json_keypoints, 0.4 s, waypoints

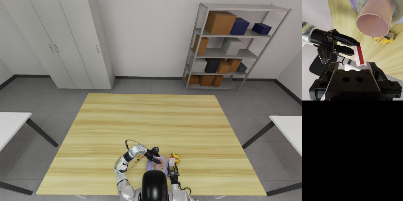R 229 -144 141, 100 4 -7, -6 97 -25, 42. L 241 -47 211, -16 -79 -59, 92 10 -37, 51. Camera -99 28 1144, 71 -1 -71, 1 -100 2
{"right": {"points": [109.8, -148.7, 149.5, 231.2, -173.7, 148.4, 227.6, -114.2, 132.7]}, "left": {"points": [259.4, 47.6, 281.9, 273.3, -43.8, 197.6, 207.8, -50.6, 224.0]}}

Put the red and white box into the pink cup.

{"right": {"points": [89.0, -149.2, 145.9, 208.0, -133.2, 154.6, 204.4, -114.9, 147.4]}, "left": {"points": [261.2, 18.5, 276.2, 267.2, -73.8, 191.7, 201.5, -76.8, 220.9]}}
